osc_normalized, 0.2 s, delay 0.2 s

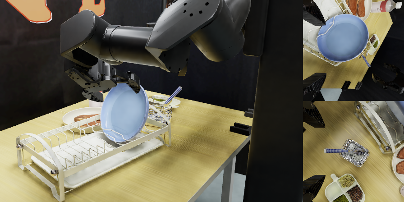R 239 -125 207, 3 3 -100, 72 -70 0, 105. L 221 232 222, 12 -77 -62, -87 -38 31, 105. Camera -364 911 522, 54 -77 -34, -82 -57 0

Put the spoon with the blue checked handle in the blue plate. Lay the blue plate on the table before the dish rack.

[-0.009, 0.012, -0.078, 0.020, 0.005, -0.002, -0.06, -0.039, -0.123, -0.025, -0.002, 0.000, 0.022, 0.00]
